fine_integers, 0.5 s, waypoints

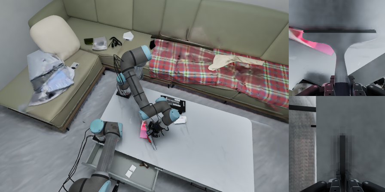R 276 -574 57, 0 100 -3, 1 3 100, 11. L 408 -159 358, -45 -38 -81, 65 -76 0, 28. Camera 463 -425 1453, -16 46 -87, 94 33 0
27575,-57352,5699,-112,-22488,-21928,1115,40761,-15915,35830,26252,9782,-8535,2840

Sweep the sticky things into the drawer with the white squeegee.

27575,-57332,5699,-117,-22484,-21923,1,40152,-16465,35927,25895,10395,-8415,0
